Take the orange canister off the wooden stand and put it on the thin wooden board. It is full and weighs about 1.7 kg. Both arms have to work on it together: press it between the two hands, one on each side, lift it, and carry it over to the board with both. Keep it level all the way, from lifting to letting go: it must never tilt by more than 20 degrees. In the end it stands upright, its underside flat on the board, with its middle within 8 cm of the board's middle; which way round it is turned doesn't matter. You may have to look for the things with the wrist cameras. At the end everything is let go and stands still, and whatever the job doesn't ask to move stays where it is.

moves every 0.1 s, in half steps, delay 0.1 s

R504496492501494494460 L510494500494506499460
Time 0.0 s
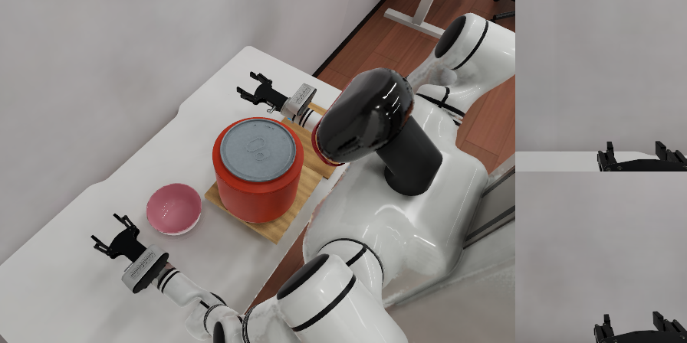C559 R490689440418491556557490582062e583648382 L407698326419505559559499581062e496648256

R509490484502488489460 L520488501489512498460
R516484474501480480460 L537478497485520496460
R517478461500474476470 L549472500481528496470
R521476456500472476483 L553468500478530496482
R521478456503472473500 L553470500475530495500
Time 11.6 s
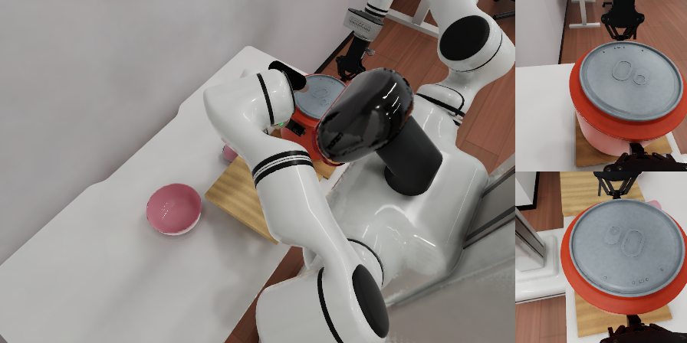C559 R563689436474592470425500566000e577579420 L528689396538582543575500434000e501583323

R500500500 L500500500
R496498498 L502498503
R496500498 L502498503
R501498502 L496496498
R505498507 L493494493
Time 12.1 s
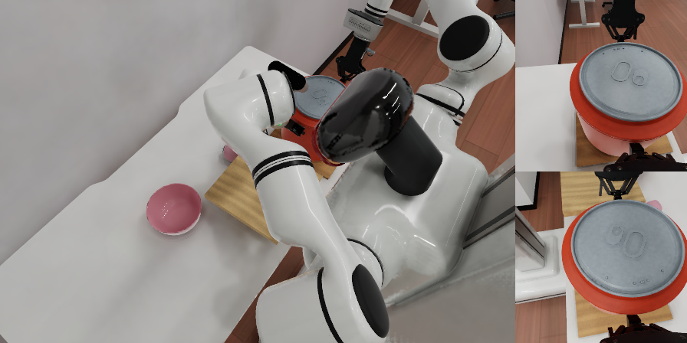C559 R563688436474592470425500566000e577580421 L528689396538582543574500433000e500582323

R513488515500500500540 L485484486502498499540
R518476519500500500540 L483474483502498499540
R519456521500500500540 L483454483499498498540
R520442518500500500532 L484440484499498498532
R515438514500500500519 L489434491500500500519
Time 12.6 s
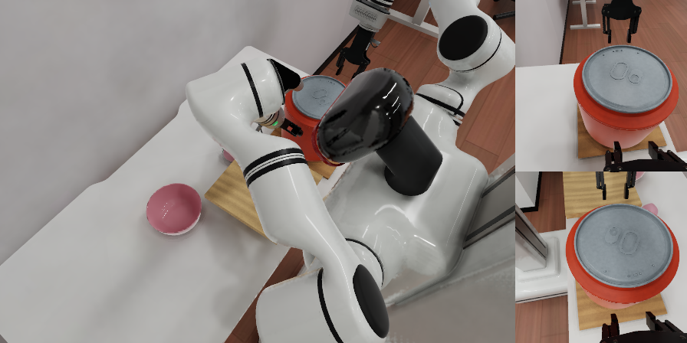C559 R566680440474591469424500565053e579579421 L524681392538582543575500434053e497574320

R511438512500500500509 L494436492500500500508
R506462508 L499460496
R505488504 L499486498
hold
hold
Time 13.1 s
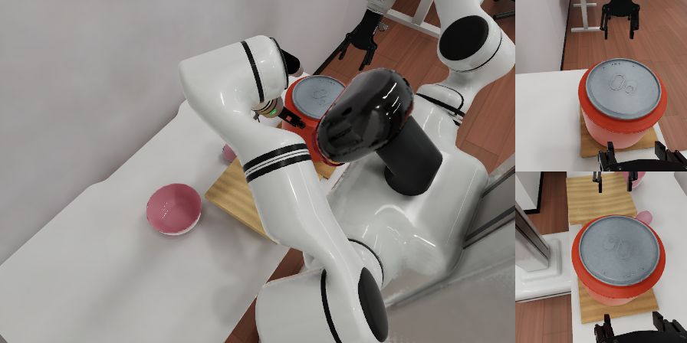C559 R567672441473591469424500565061e581575420 L523672391538582543575500434061e497566318

hold
hold
hold
hold
hold
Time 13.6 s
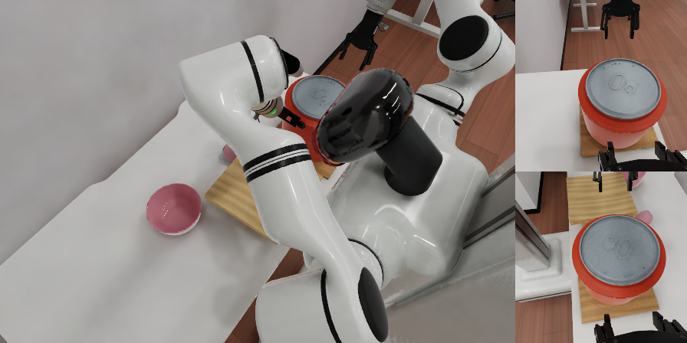C559 R568672441474591469424500565061e581575420 L523672391538582543575500434061e497566318

hold
hold
hold
hold
hold
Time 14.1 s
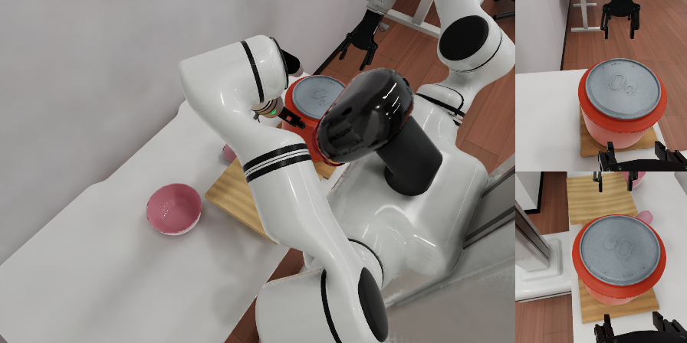C559 R568672441474591469424500565061e581575420 L523672391538582543575500434061e497566318

hold
hold
hold
hold
hold
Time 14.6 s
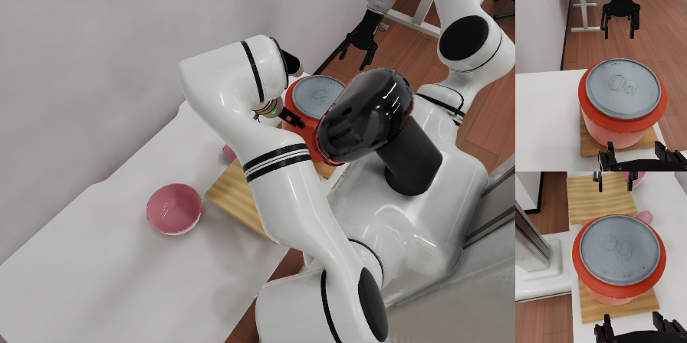C559 R568672441474591469424500565061e581575420 L523672391538582543575500434061e497566318

done
